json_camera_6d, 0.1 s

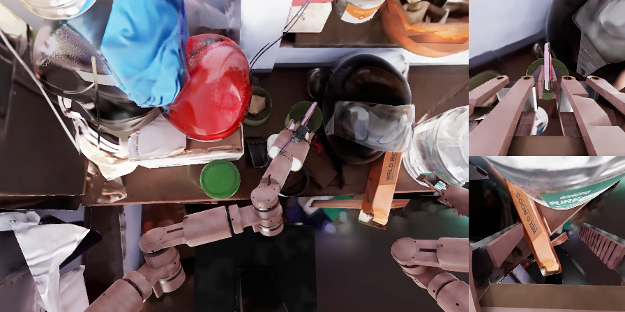R 547 89 806, 1 -17 99, 73 68 11, 81. L 202 -99 832, 43 -56 71, 84 54 -7, 10. Camera 947, 0 -15 -99
{"right": {"position": [0.547, 0.089, 0.806], "rotation": [0.685, -0.717, -0.129, 0.728, 0.677, 0.108], "gripper": 0.081}, "left": {"position": [0.202, -0.099, 0.832], "rotation": [0.344, -0.626, -0.700, 0.837, 0.542, -0.073], "gripper": 0.010}}

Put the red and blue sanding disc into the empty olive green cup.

{"right": {"position": [0.547, 0.089, 0.806], "rotation": [0.685, -0.717, -0.130, 0.728, 0.677, 0.108], "gripper": 0.081}, "left": {"position": [0.203, -0.099, 0.847], "rotation": [0.344, -0.627, -0.699, 0.836, 0.543, -0.076], "gripper": 0.000}}
